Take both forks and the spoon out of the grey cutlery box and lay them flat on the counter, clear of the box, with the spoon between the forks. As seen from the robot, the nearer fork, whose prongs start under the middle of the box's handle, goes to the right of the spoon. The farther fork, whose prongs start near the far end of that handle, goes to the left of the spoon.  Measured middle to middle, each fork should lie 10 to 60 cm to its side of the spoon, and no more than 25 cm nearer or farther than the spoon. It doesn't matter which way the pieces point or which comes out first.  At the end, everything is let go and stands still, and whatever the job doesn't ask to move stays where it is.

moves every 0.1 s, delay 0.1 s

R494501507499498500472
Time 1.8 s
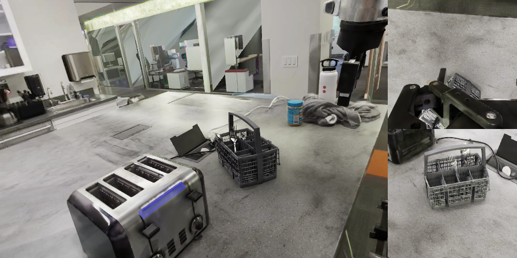C520 R584548391502598521440518422088e672469298

R488502514499495500472
R479503525498491499475
R473504534496488497485
R468504541495486496494
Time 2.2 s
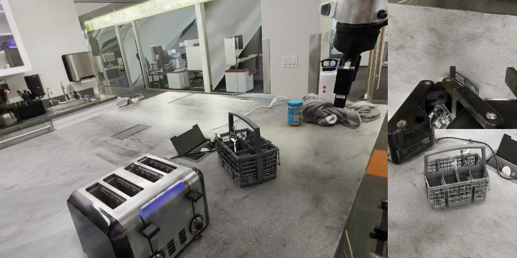C520 R581549394500598521443517419063e670467300

R465504544494485495500
R463505546494485495500
R462505546494485495500
R461505546494485495500
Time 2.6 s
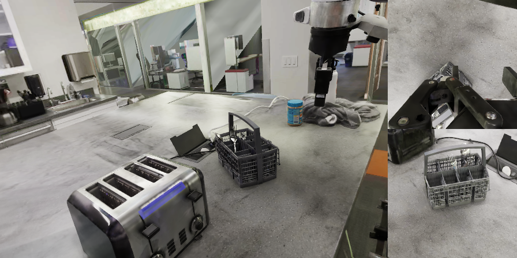C520 R572550404501599515457514411060e658458314

R461505545494484496500
R460505544494484497500
R459505543494485498500
R458505542494485500500
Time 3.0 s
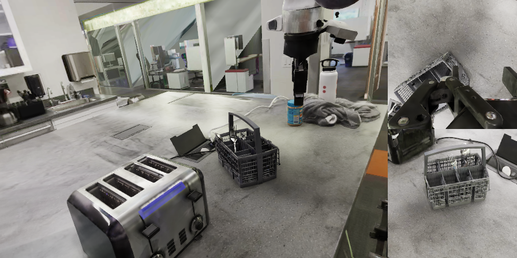C520 R564552414503599511470512405060e646454326

R458506542494486501500
R458507542494486502500
R458507542495485502500
R459508542495485503500
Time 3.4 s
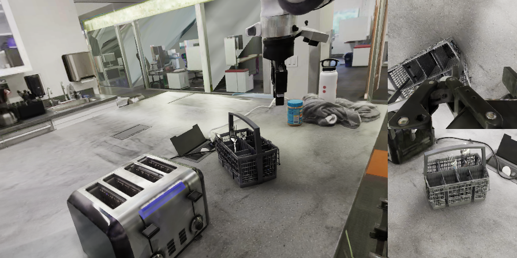C520 R554554424502600506483507402060e634453337

R459509542496485504500
R460511543496485504500
R460512543496485504500
R461513544497485505500
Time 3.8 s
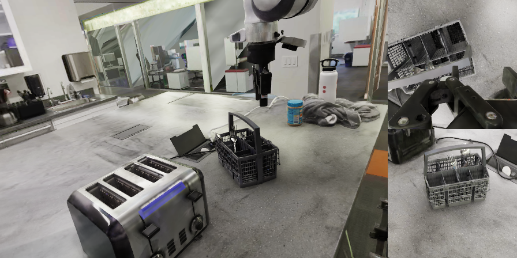C520 R543557435498600502499502400060e621456347

R462514545497485505500
R465515545497485506500
R466517546498485506500
R468518546498485507500
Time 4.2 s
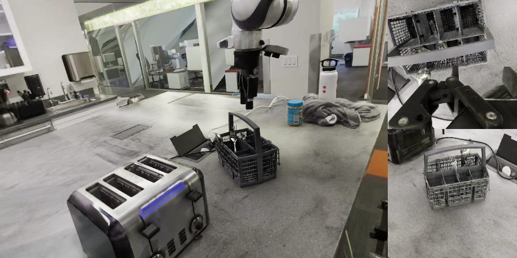C520 R535561443494600499512499401060e612460354

R467520545498485507500
R467522544498485507500
R467523543498485508500
R475516532499489506500
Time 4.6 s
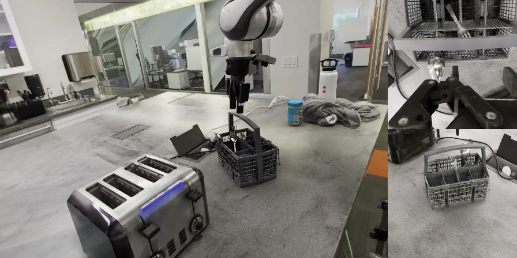C520 R528568454489599496526499403060e604466363

R477516529499490506500
R479514525499491506500
R479513524499491506500
R483509520499494505500
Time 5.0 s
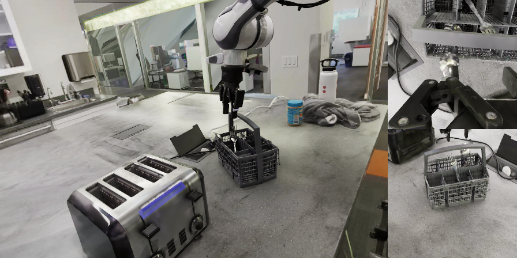C520 R523574461486599494535499406060e599472370

R485509517499495504500
R486509514499495504500
R487508511499496504500
R488507510499496504500
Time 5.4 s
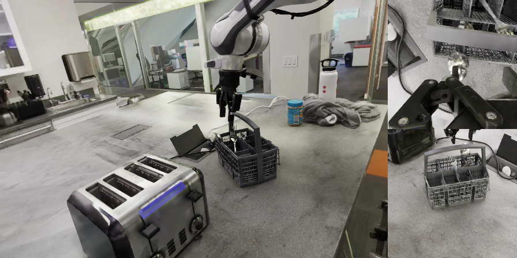C520 R520577464485599493539500408060e597476374

R489506510499497504500
R490506511499497504500
R490506511499497505500
R490505510499497504500
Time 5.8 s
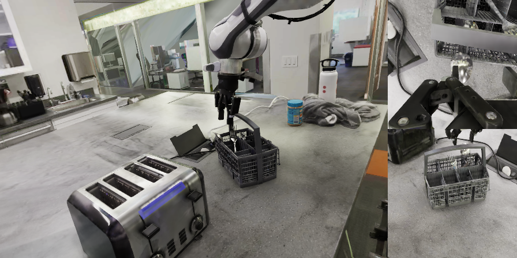C520 R519580465485599492541499409060e596479376

R491503509499498504500
R491500508500498504500
R492498507500499504500
R492497506500499504500
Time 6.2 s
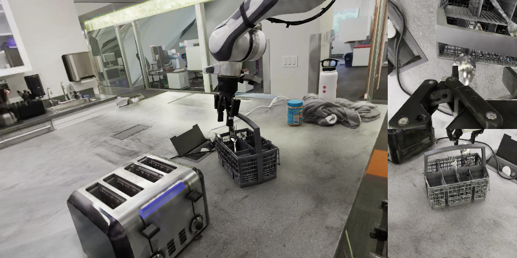C520 R519582466484598492542499409060e596480377

R493497506500499504500
R493497506500499503500
R495498506
R496499504
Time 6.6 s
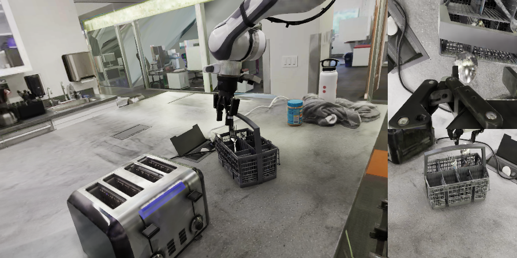C520 R518581467482598492542500409060e596480378

R497500502
hold
hold
hold
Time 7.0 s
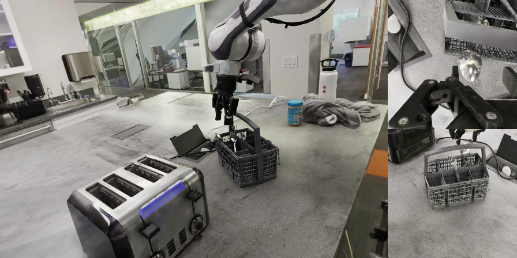C520 R517581468481598492543501410060e595481378

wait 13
R497507500500500501500
R493513500
R489523500
R486529501501499502500
R485529503
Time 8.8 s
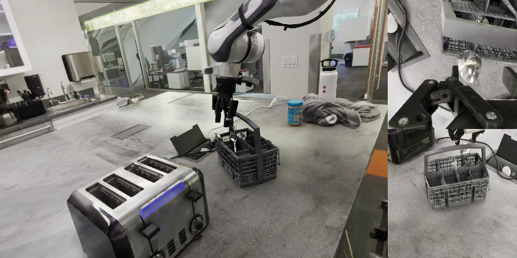C520 R516585467481598491543500410060e595483379

R486526505
R488521505
R490517506
R490513506
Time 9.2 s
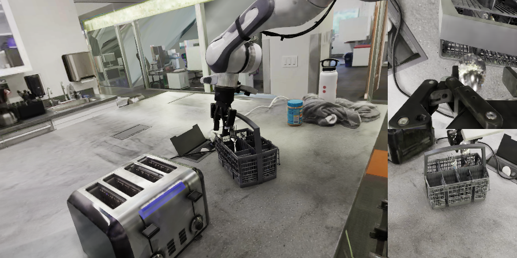C520 R514591466481598491543500410060e593485381

R491512505
R491512505
R491511505
R491510505
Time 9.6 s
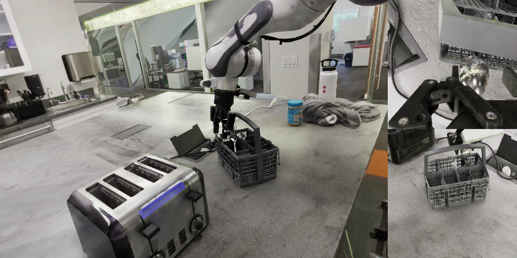C520 R513594466481598491543500410060e592487381

R491510505
R492508505
R493506505
R493504505
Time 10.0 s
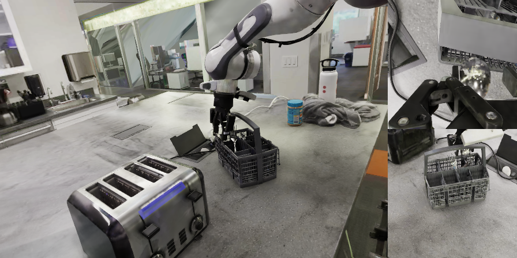C520 R513596466481598491543500410060e592488382

R493503505
R493503505
R493503505
R494503504
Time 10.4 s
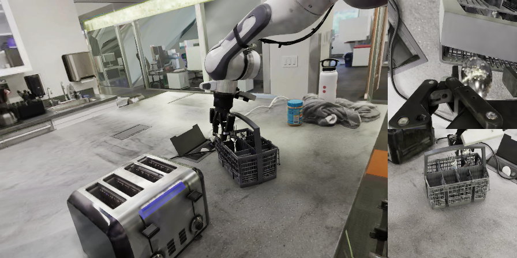C520 R512596467481598491543501410060e592488382

R496503503
R498502502
hold
hold
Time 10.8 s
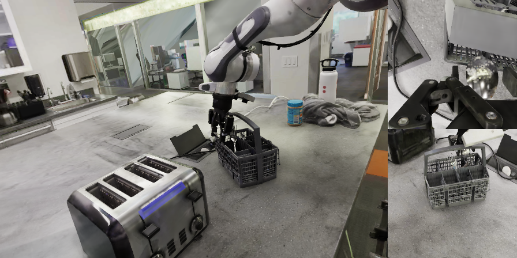C520 R511597468480598492544502410060e591489382

hold
hold
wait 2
R501500499499500500460
R501500499499500500460
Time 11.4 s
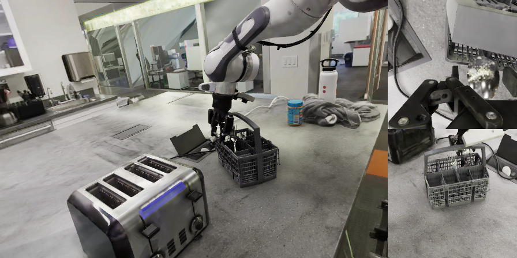C520 R511597468479598492544502410057e591489382

R501500499500500500460
R501500499500500499460
R501500499500500499461
R501500499500500499461
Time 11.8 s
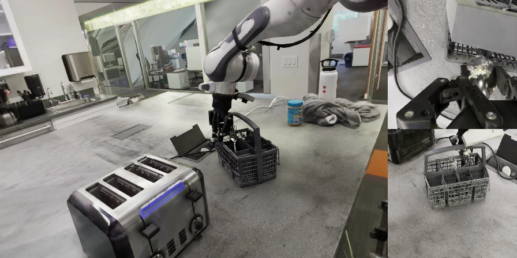C520 R511597468479598492544502410039e591489382

R501500499500500499461
hold
hold
hold
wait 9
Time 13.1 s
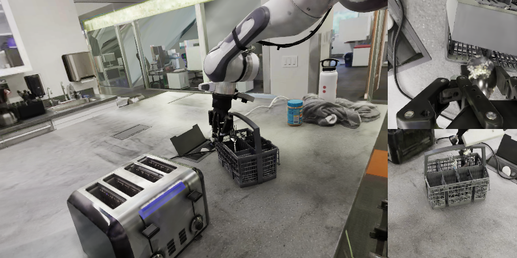C520 R511597468480598493544502410039e591489382

hold
hold
hold
hold
R500492500500500501490
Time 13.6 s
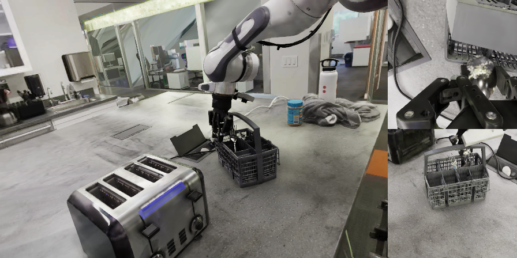C520 R511597468480598492544502410039e591489382

R499485499
R497474499500499503490
R495465499501499503490
R492456498501499504490
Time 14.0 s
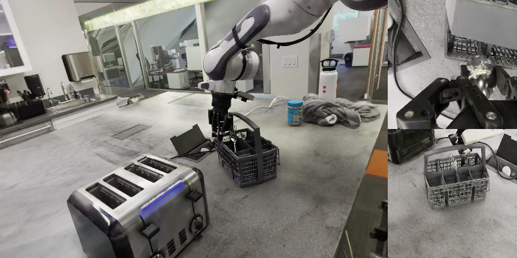C520 R510595467480598492544502410039e591488382

R490452497502499504490
R487447495502499503490
R486444494
R486440495502502502490
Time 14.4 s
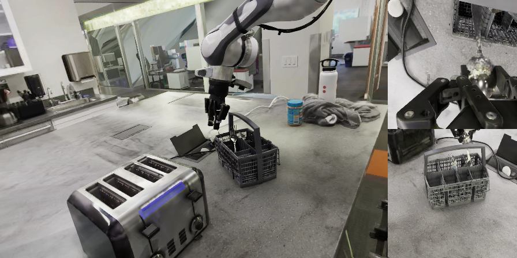C520 R508582467477597493545504411039e593484379

R487436496503503502490
R490434498503506502490
R493432498504507502490
R496451500503506502490
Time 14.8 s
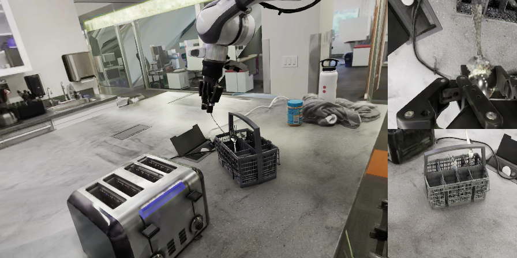C520 R503564465476597496541507409039e595479375

R499470501502504501490
R501488502
R501497503
R501499503
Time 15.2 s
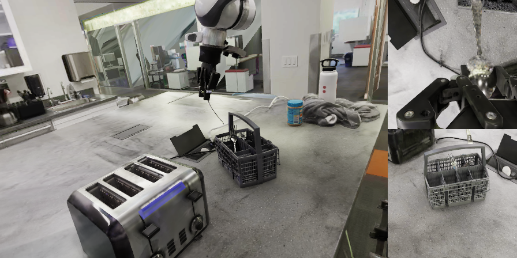C520 R503554464475597499537508408039e596476373

R500499503
R500499503
R499499502
R499499502
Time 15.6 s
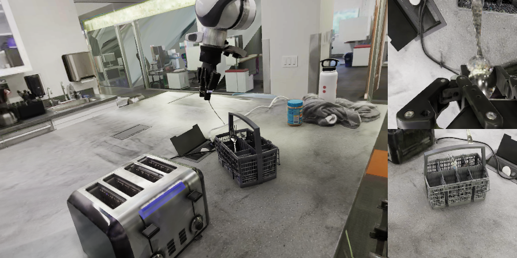C520 R503554465476597499537508407039e597476373

R498499502
R498499502
R498499502
R498499502
R498499502
R499499502
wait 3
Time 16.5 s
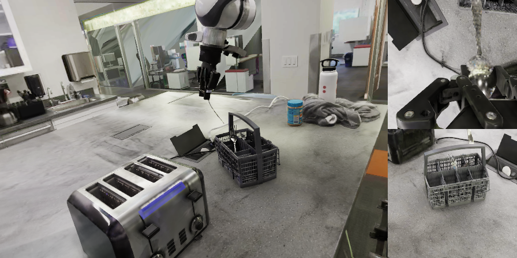C520 R503554465475597499537509407039e597476373

hold
R500491500
R501482500
R504467500
R509456498498500499490
R520450496496502497490
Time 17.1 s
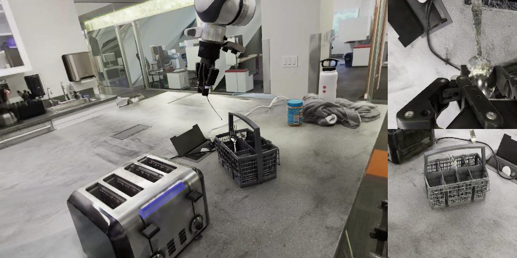C520 R502549466474597501537511408039e597476372

R529448496494505496490
R539460498493508494490
R545473500492509492490
R548490501491510491490
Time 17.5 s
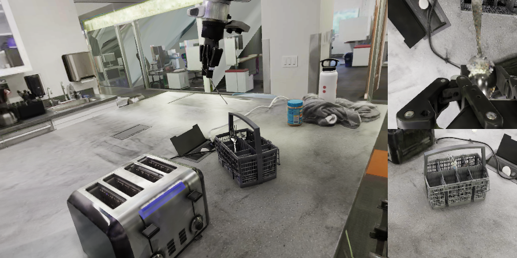C520 R509535467477597500534508406039e599474372

R549502501491511490490
R547511501491512490490
R546515500491512489490
R544520499491511489490
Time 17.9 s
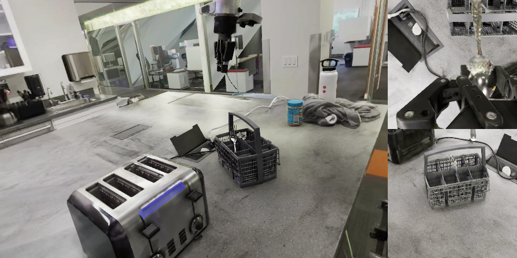C520 R524535470487599495523498403039e602473373

R543524499492511489490
R541528500492511489490
R541530499492511488490
R540531499493511488490
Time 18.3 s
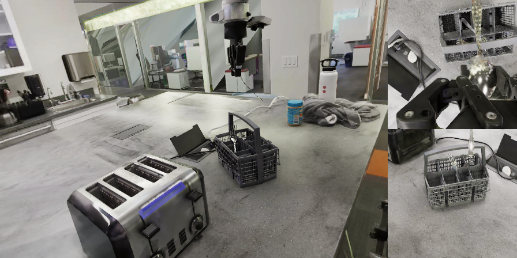C520 R536542472497599490512491401039e602474375

R540531499493511488490
R539532498493512488490
R539532497493512488490
R538532497494511488490
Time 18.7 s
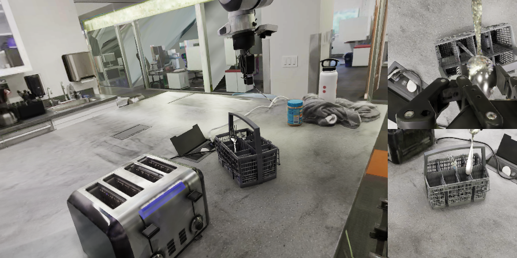C520 R546550474506599487502487401039e602476377

R538532497494511488490
R538532497494511488490
R538532497494511488490
R537533497494511488490
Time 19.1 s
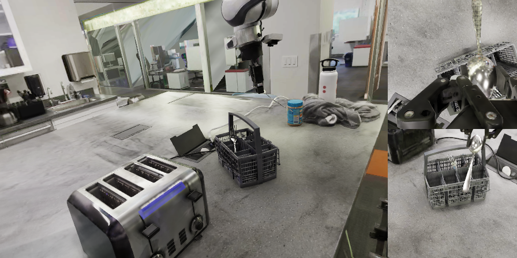C520 R556560475516597483491484402039e601479380

R537533497494511488490
R536534496495512488490
R536534496495512488490
R536533496495511488490
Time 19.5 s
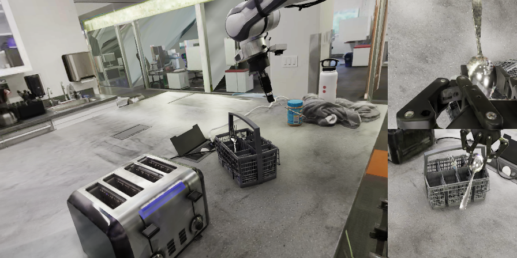C520 R566570476525594478479483404039e600483383

R536533495495511488490
R535533495495511488490
R535533495496511488490
R535533496496511488490
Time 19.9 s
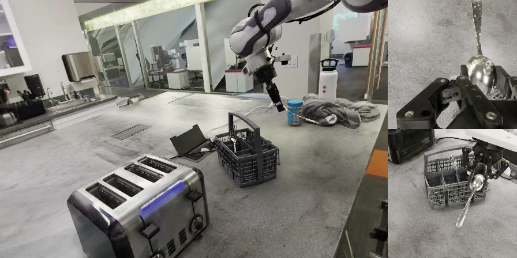C520 R576580477533591473469484406039e598488386

R534533496496512488490
R534534496496512488490
R534533497496511488490
R533533498497511488490
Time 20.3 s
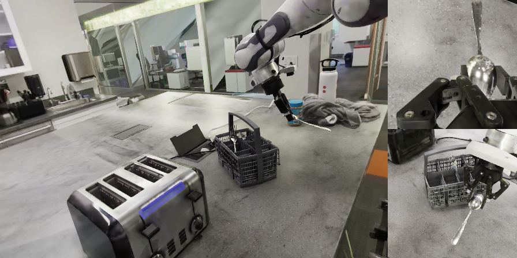C520 R586591477540586469458486410039e597493390

R532533498497511488490
R532533498497511489490
R531534497497511489490
R531534497497511489490
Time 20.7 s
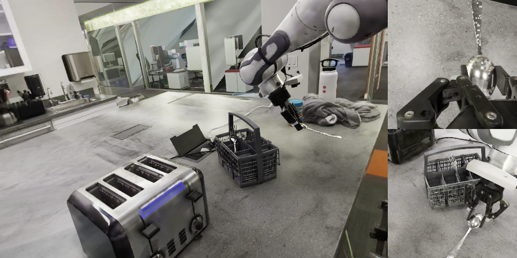C520 R596602477546581464449491415039e597501394

R531534497497511489490
R529534497498510490490
R526531497498509491490
R521525497498507492490
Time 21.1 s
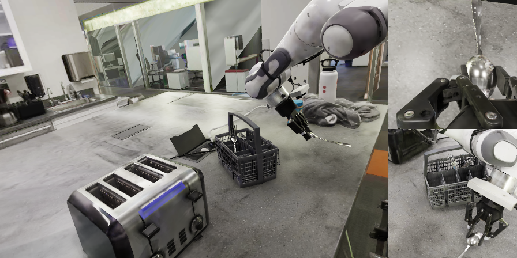C520 R604612477550577460442495419039e597508398

R515521498498506494490
R511518498498505495490
R509515497498505496490
R508513496498505497490
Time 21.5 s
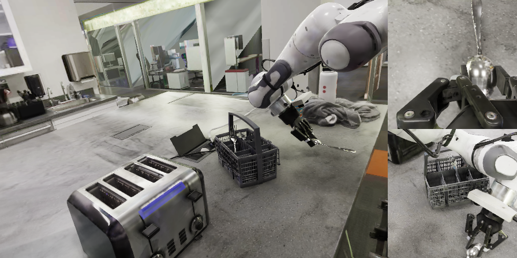C520 R608619477553574458439498420039e597514400

R507508496498504497490
R505507496498504498490
R504507496498504499490
R503508496498504499490
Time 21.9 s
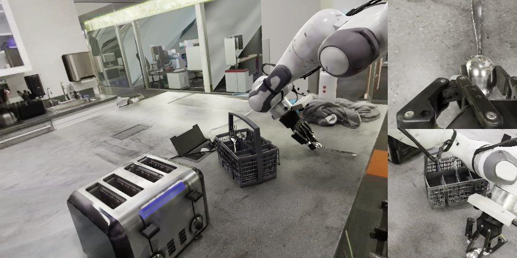C520 R609622477553573458439499421039e597517401

R503507496498504499490
R503507496498504499490
R502508496498503500490
R502506496498503500490
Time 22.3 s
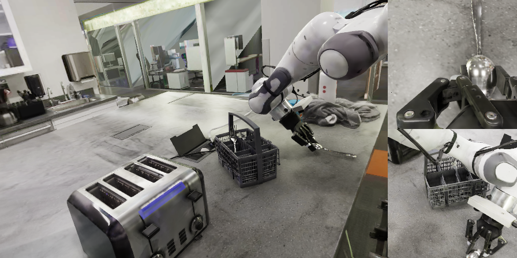C520 R609624477554573458439500421039e597518401

R502504496498503500490
R502503496498504500490
R502502496498504500490
R502502496498504500490
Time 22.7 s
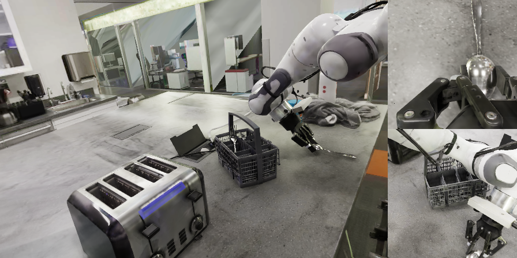C520 R609625477554573458439500421039e597519401

R502502495498504500490
R501502495498503500490
R500502496
R498501497
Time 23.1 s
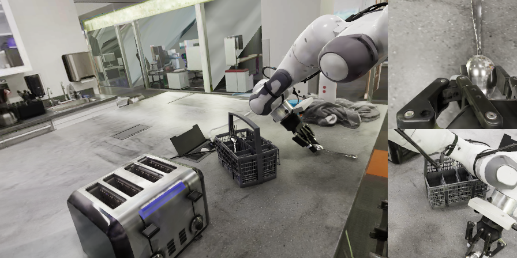C520 R610625477554572456437499422039e598520402

R498500498
R498500499
hold
hold
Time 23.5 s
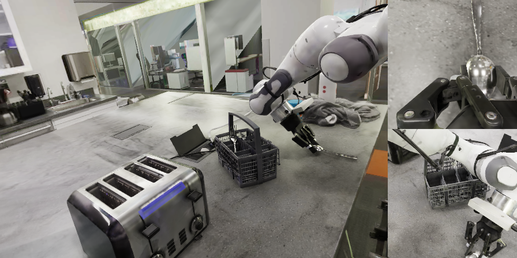C520 R610625476553572455436499423039e598521402

hold
hold
R500500500500500500517
R500500500500500500517
R500500500500500500517
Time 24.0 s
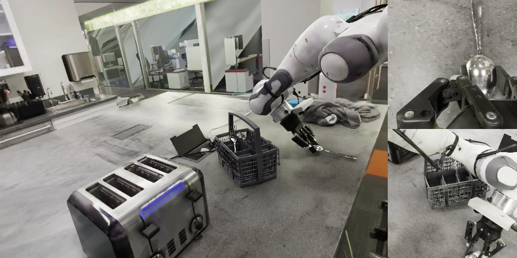C520 R610625476553572455436499423042e598521402

R500500500500500500511
hold
hold
hold
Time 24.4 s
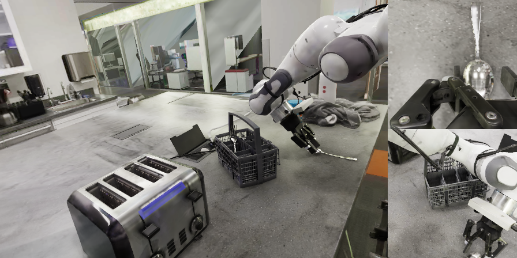C520 R610625476553572455436499423056e598521402

R497492502
R494484505
R487474508500498501500
R482466511501495502500
R476463509501492502500
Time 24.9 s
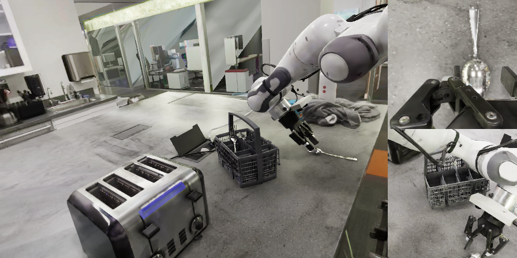C520 R608621477553572455436499423056e598520402

R472461506500490503500
R469461503500488503500
R469461501500488503500
R469462499500487502482
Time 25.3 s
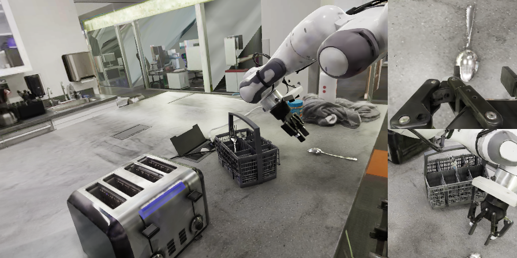C520 R597611480554575461443499418056e596516400

R470463498500487502482
R471463497499487502485
R471464496499487503495
R471464495499487503500
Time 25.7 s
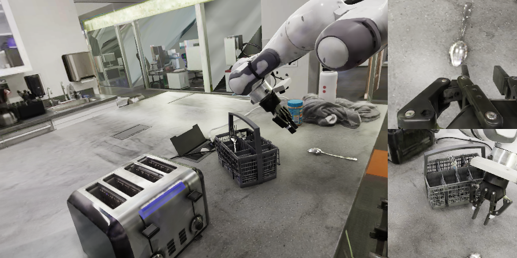C520 R588602481556576467450499413037e593512397

R471464495500487503500
R471464494500486503500
R471464493499486502500
R471465491499486502500
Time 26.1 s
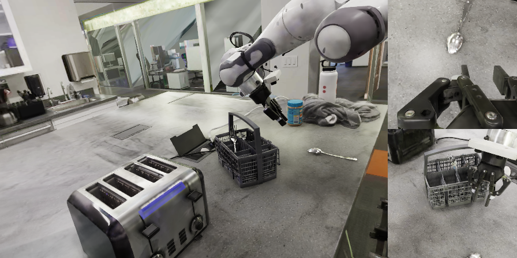C520 R578593481556579475460499408037e590507393

R471466491499486502500
R470466492500485502500
R470466492500485502500
R469467491500485502500
